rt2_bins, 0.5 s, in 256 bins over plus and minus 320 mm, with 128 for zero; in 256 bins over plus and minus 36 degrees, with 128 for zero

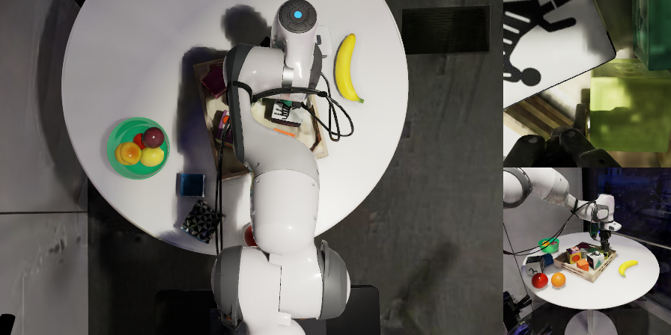R 762 -63 54, 1 0 -100, 63 78 1, 68. Camera 422 27 1200, 8 0 -100, -2 -100 0

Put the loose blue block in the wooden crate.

0 110 143 155 128 128 155 1
